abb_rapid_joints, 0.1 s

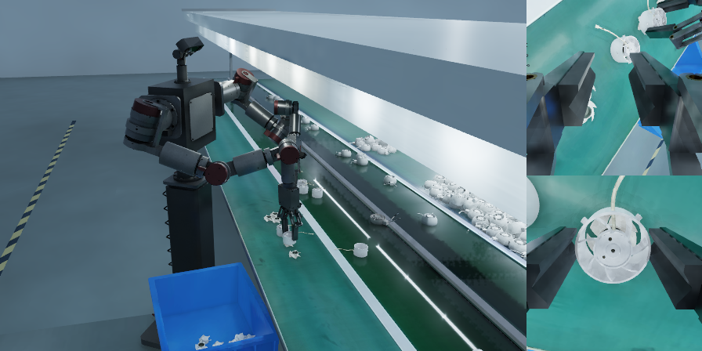R joints 162 -87 -101 -38 16 105 -30, 485 -196 43, 5 2 -100, 79 -61 3, 50. L joints 31 81 -44 -90 -55 77 -71, 426 36 172, 17 -63 -76, -12 -78 62, 25. Camera 934 -1742 871, -32 88 -34, 94 34 0
T_ROB_R: MoveAbsJ [162.0,-87.4,-101.3,-38.0,16.4,104.8,-29.8], vmax, fine, tool0;
T_ROB_R: g_MoveTo 50.0;
T_ROB_L: MoveAbsJ [31.4,81.0,-43.6,-90.1,-54.8,77.4,-70.9], vmax, fine, tool0;
T_ROB_L: g_MoveTo 25.5;

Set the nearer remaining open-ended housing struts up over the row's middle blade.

T_ROB_R: MoveAbsJ [161.6,-87.5,-101.3,-36.5,16.5,103.2,-30.3], vmax, fine, tool0;
T_ROB_R: g_MoveTo 44.7;
T_ROB_L: g_MoveTo 26.1;
